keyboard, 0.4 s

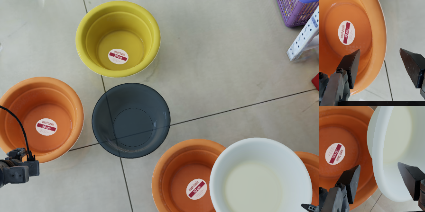R 422 1203 84, -45 81 38, -72 -58 38, 54. L -401 1282 236, 11 94 33, 4 33 -94, 55. Camera 1440, 0 95 31, 100 0 0

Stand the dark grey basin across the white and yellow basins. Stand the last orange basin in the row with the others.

R> a13 r64 w45 q2
